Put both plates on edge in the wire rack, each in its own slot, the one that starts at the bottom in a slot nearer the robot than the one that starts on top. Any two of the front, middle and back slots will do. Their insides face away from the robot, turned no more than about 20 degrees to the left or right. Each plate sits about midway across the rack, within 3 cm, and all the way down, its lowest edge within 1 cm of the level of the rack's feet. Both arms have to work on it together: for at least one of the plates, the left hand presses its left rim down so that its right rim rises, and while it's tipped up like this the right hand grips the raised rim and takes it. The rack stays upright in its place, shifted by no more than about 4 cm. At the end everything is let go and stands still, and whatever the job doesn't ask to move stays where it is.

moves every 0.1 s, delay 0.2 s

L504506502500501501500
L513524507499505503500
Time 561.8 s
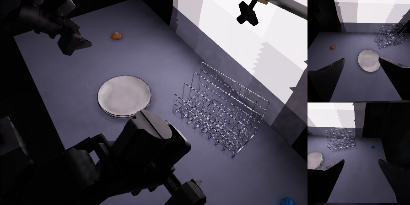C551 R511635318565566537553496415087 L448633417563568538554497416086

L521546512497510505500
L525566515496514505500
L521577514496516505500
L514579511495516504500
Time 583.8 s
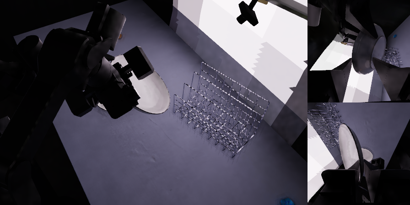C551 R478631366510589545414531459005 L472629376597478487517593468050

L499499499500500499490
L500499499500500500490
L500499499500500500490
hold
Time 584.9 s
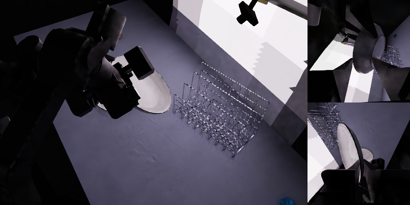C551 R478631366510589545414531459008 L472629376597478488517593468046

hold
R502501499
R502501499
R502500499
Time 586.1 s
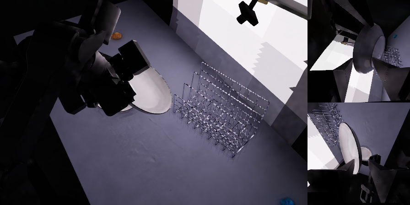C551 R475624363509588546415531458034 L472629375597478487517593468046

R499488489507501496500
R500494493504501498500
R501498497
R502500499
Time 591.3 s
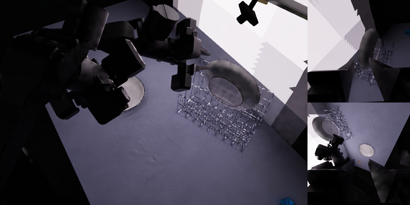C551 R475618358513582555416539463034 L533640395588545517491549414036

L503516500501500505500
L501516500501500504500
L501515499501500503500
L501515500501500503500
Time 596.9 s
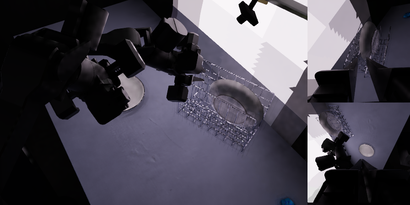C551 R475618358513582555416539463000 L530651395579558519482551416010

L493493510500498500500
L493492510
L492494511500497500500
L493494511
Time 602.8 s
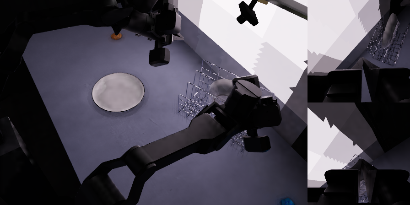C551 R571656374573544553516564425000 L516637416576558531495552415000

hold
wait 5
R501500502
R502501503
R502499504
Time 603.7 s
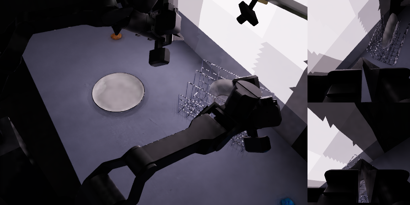C551 R571657374573544553516564425000 L516637416576558531495552415000

R502500504
R502500504
R503500504
R502500503
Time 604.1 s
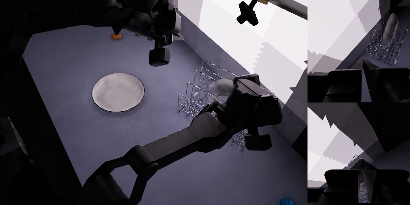C551 R572657375572544553517564425000 L516637416576558531495552415000

R502500503
R501499504
R502500504
R502500504
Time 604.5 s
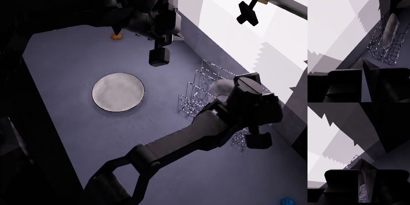C551 R572657377572544553517564425000 L516637416576558531495552415000

R502501504500499500500
R502501504
R501500503
R501501503
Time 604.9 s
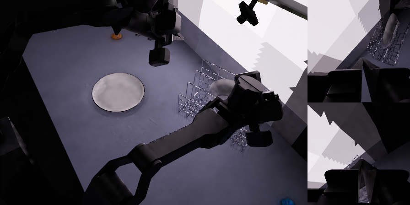C551 R573657378572544554517564425000 L516637416576558531495552415000

R501501504
R501501505
R501501505
R500502505500499500500
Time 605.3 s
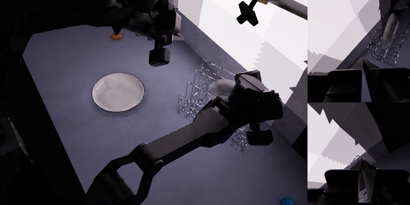C551 R574658380572544554518564425000 L516637416576558531495552415000

R500500503
R500502502
R499502502
R498502503
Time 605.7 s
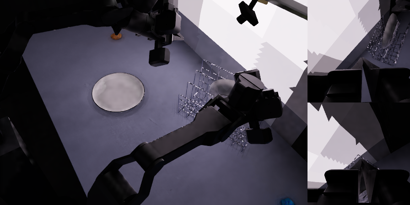C551 R574658381572544554518564425000 L516637416576558531495552415000

R498503504
R497501504500499500500
R497501504499498499500
R497500503
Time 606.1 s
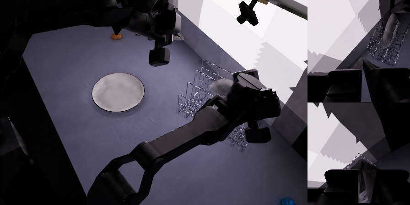C551 R573659382571544555518564425000 L516637416576558531495552415000

R497500503498498499500
R496499504
R497498503498499498500
R497498503498499498500
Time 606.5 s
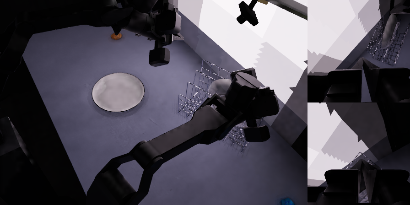C551 R572659383571544556521563425000 L516637416576558531495552415000

R497498503498498498500
R497498504498498498500
R497497503
R496497504498498498500
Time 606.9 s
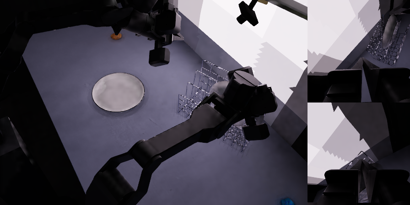C551 R571659384570544556524560424000 L516637416576558531495552415000

R496498504498498498500
R497497503
R497497504499499499500
R497496504498498498500
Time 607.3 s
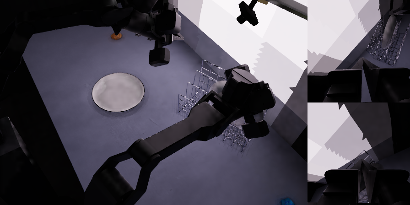C551 R569658385570543557527557423000 L516637416576558531495552415000

R497498503498498498500
R496499503498498498500
R496499503498498498500
R496499504498498498500
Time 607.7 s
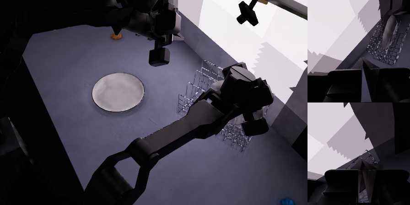C551 R568657386570543557530555422000 L516637416576558531495552415000

R497498504498499499500
R496498504498498499500
R496497504498498498500
R496499504498498498500
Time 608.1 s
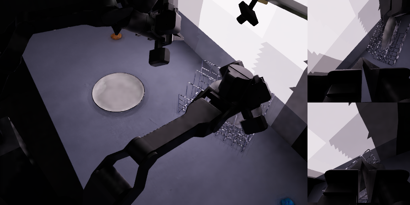C551 R567657388569543558533553422000 L516637416576558531495552415000

R496498504
R496499504498498498500
R497499503498498498500
R497499503498498498500
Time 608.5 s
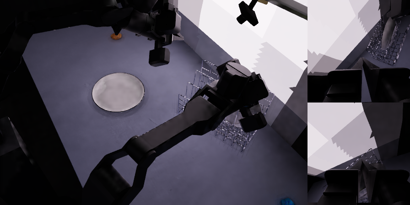C551 R566656389569543558536550421000 L516637416576558531495552415000

R497498503498499498500
R496498504498499498500
R496497504498498498500
R497498503
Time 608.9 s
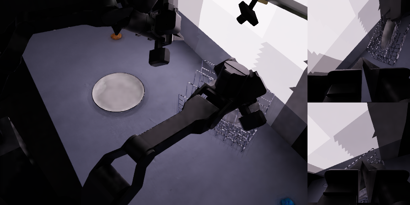C551 R565656390568543559539547421000 L516637416576558531495552415000

R497499503498498498500
R497499503498499498500
R496499503498498498500
R497497504
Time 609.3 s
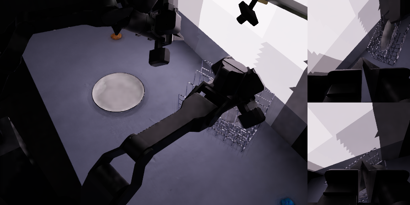C551 R563656391568543560542544421000 L516637416576558531495552415000

R497499503498498498500
R497498503498498498500
R496499504498498498500
R496498504498498498500
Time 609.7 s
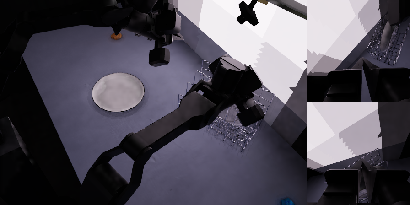C551 R562655392568542560544542421000 L516637416576558531495552415000

R497499503
R499499502
R500499500
hold
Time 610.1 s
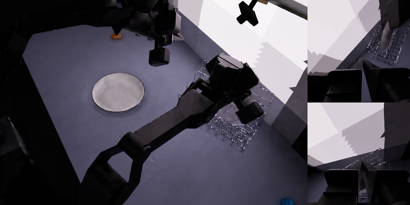C551 R561655394567542561548538421000 L516637416576558531495552415000

hold
hold
hold
R497495497500500500526
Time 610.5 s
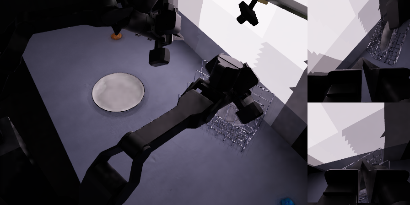C551 R561655394567543561548538421000 L516637416576558531495552415000

R493491494500500500526
R491490492500500500521
R491490491
R495495495
R498498499
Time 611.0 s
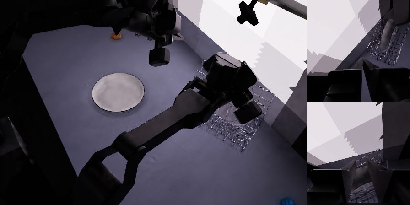C551 R558652391567542561548538421027 L516637416576558531495552415000

R500501500
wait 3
R500502499500500502500
R500505497502502505500
R500510493504503511500
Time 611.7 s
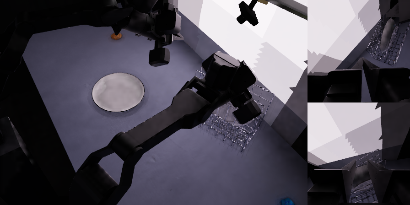C551 R557651390567542561548538421026 L516637416576558531495552415000

R499516489506505516500
R498518485508507520500
R497521483509509523500
R495522481509511526500
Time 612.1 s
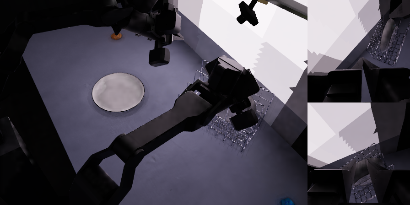C551 R557655387563550560536549421026 L516637416576558531495552415000

R494522480510512527500
R493522479509513527500
R493521478509514526500
R492519480508514525500
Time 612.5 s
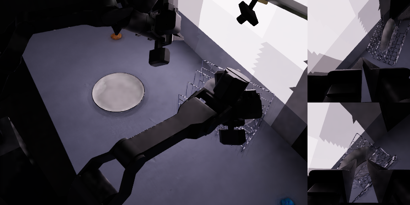C551 R555662379553563556502566425026 L516637416576558531495552415000

R492516482507513522500
R492513485506511518500
R494510489504508514500
R496506494503505508500
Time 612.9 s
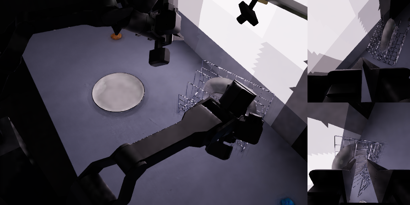C551 R552668371542573554465568435026 L516637416576558531495552415000

R499501497501502503500
R499502499
hold
hold
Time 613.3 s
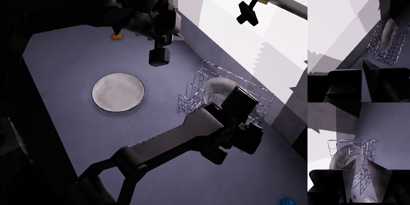C551 R551670369538576553455565440026 L516637416576558531495552415000

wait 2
R501503502
R502505504
R502507504
R502505504
R502505503
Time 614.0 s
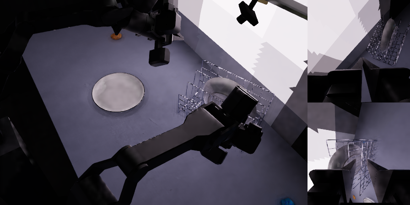C551 R551671369538576553455565439026 L516637416576558531495552415000

R501503502
R502502502
R502503502
R502503503
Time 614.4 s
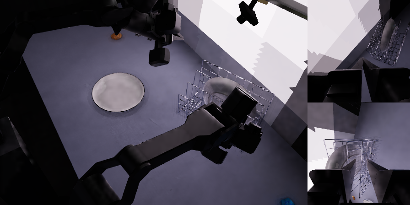C551 R552673371538576553455565439026 L516637416576558531495552415000

R502504502
R502503503
R501502503
R502503502
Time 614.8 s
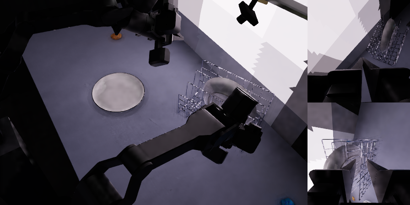C551 R552674372538576553455565439026 L516637416576558531495552415000

R502502502
R503502503
R502504503
R502503502
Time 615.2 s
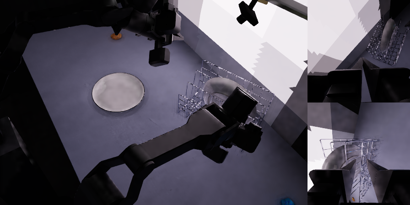C551 R553675373538576553455565439026 L516637416576558531495552415000

R501502502500500500474
R501501500500501500474
R501499500500501500488
hold
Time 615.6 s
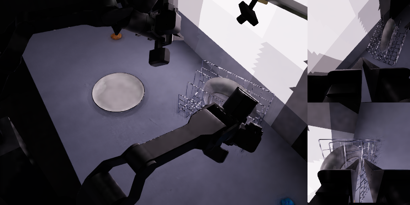C551 R554676373538576553455565439007 L516637416576558531495552415000

hold
hold
hold
hold
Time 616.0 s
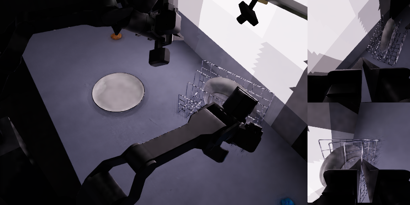C551 R554676373538576553454565439002 L516637416576558531495552415000

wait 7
R498500499
R496500499501501500499
R494501497501503500499
R494501496500503500498
R496500498
R496501498500502500498
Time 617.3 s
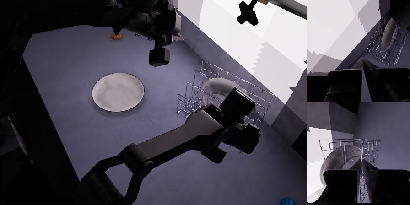C551 R553676373540575552453566441002 L516636416576558531495552415000

R495501497
R495501497500502500498
R497501499
R497500499500501501498
